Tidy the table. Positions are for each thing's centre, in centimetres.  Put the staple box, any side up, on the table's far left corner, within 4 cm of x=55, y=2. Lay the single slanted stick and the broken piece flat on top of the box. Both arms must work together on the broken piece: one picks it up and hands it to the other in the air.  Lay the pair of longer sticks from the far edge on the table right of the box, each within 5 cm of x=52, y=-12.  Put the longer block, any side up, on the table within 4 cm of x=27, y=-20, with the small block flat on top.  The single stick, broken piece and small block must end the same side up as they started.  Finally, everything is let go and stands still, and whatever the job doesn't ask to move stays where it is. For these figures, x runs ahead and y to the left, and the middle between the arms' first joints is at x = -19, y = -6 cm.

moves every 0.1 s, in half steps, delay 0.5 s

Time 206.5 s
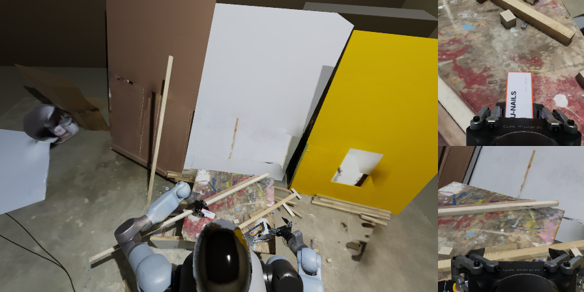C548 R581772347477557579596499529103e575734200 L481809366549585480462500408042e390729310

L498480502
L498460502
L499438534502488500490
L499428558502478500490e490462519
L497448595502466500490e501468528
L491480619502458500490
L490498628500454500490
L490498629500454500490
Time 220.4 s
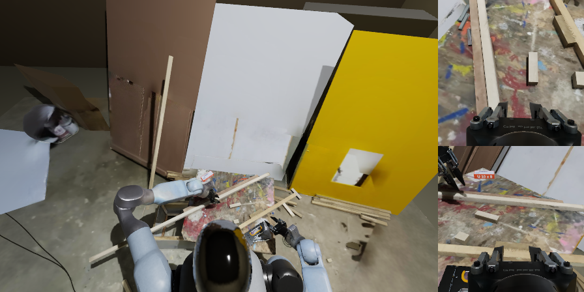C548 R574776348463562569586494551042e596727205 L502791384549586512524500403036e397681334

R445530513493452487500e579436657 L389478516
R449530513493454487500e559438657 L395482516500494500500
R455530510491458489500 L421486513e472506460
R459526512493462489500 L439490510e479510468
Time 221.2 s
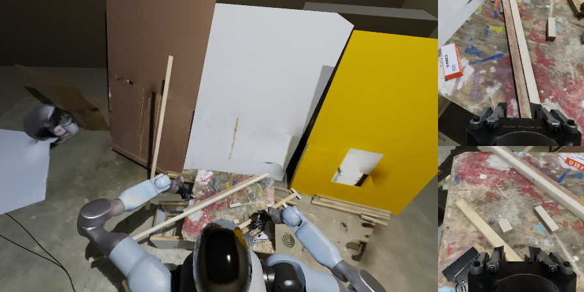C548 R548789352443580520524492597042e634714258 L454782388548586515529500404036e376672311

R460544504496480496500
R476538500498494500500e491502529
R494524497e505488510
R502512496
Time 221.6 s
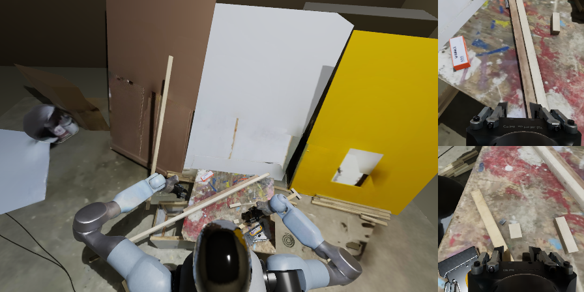C548 R540794354447585502498496600042e629724277 L448781389548587515530500405036e374673307

R506504497
R506506495
R504506496
R501506494
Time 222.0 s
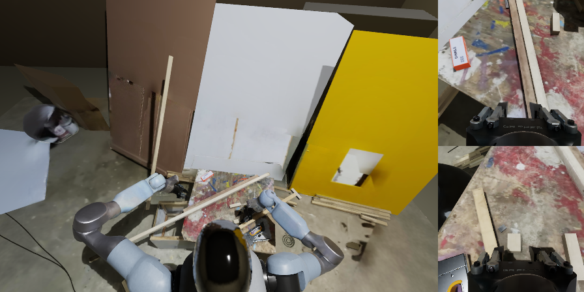C548 R531802355452587491481499598042e622732290 L448781389548586515530500405036e374673307

R502502496
hold
hold
hold
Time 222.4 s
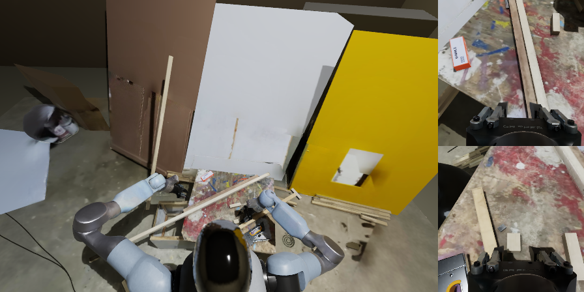C548 R531802355451587491481499598042e622731290 L448781389548586515530500405036e374673307

hold
R494512497
R486522495
R483526494
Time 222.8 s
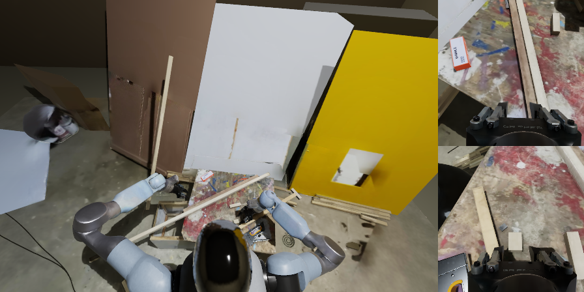C548 R531803355451587491482500598042e622731290 L448781389548586515530500405036e374673307

R487522495
R492518497e501496510
R492514499e501492512
R498510502
R496508502
R496506502
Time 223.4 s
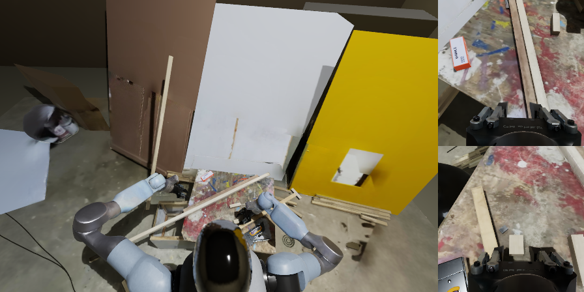C548 R529806354451587491481499598042e621732290 L448781389548586515530500405036e374673307

hold
hold
hold
hold
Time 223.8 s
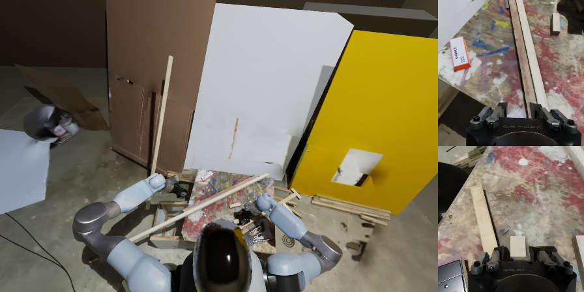C548 R528809353451587491482500598042e621732291 L448781389548586515530500405036e374673307

R500500502500500500460
R500500502500500500460
R500498500500500500470
R500498500500500500477
R500500500500500500477
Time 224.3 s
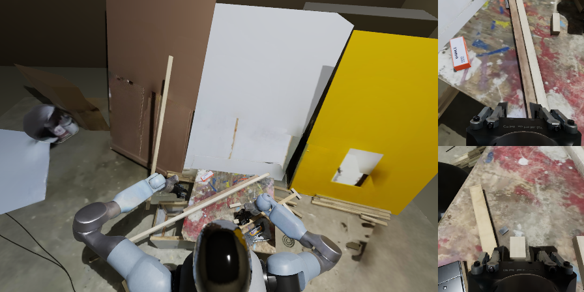C548 R527810353451587491482500598042e621732291 L448781389548586515530500405036e374673307

R500500500500500500477
hold
hold
hold
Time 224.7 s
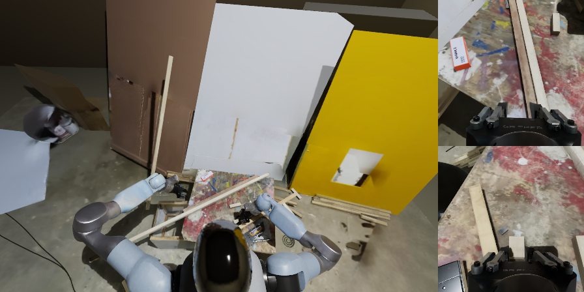C548 R527810354451587491482500598024e621732291 L448781389548586515530500405036e374673307

hold
R500480500
R500460500
R500434524
R500420544
R500442586502498500490
R501474614e464490588
R504504610500498500490e464488584
R511518595
R508532560
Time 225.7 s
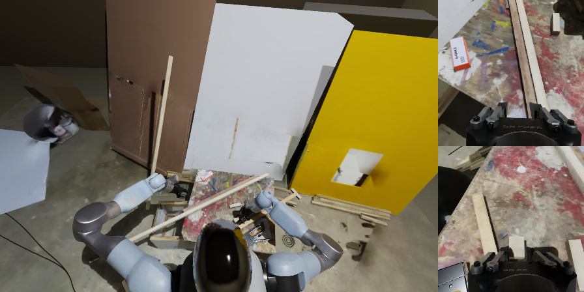C548 R527803354451587490481501598024e622730292 L448781389548586515530500405036e374673307

R506538538
R505536516e496488518
R503528508e501482514
R509522505
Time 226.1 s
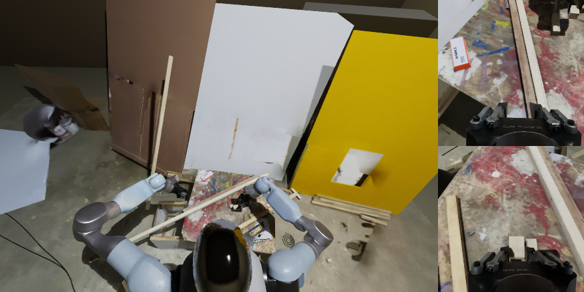C548 R527796375451587490479499598024e615728308 L448781389548586515530500405036e374673307

R502518502
R500510500
R500506498e502492504
Re502492504
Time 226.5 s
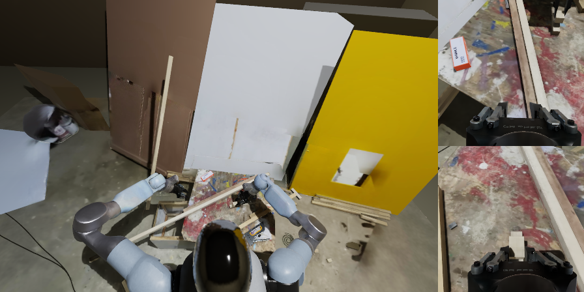C548 R527802382451586490479500598024e611729313 L448781389548586515530500405036e374673307

hold
hold
hold
hold
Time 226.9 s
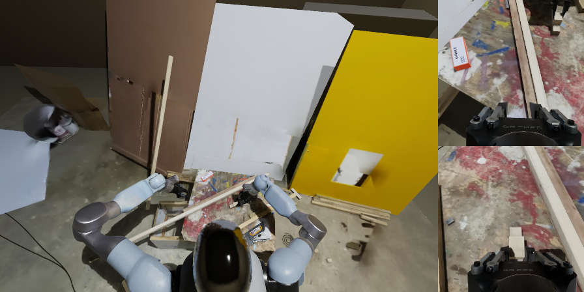C548 R528804383451587490479500598024e611728314 L448781389548586515530500405036e374673307

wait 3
R498498504
R499498506
R496498504
Re499492508
Re501492508
hold
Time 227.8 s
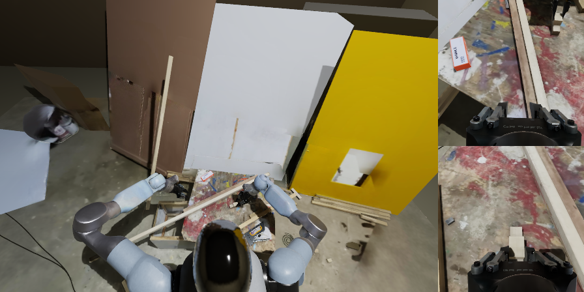C548 R528805383451587490479500598024e612727314 L448781389548586515530500405036e374673307

hold
hold
hold
hold
